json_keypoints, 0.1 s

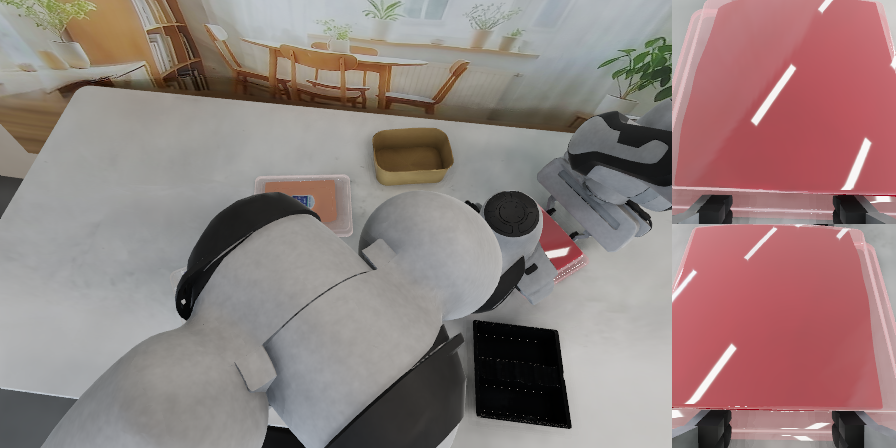R 629 -384 27, -21 27 -94, 77 64 1, 54. L 532 -265 20, 24 -28 -93, -77 -64 0, 53. Camera 137 2 768, 49 7 -87, 16 -99 1
{"right": {"points": [654.5, -416.2, 139.6, 600.5, -407.2, 26.6, 657.2, -360.1, 27.3]}, "left": {"points": [503.5, -231.9, 131.8, 504.1, -288.8, 20.1, 560.1, -242.0, 20.4]}}

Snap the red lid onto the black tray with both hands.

{"right": {"points": [649.2, -410.2, 155.3, 591.7, -399.8, 44.0, 648.6, -351.8, 44.0]}, "left": {"points": [504.3, -235.5, 153.0, 504.6, -293.1, 41.4, 561.7, -245.7, 41.7]}}
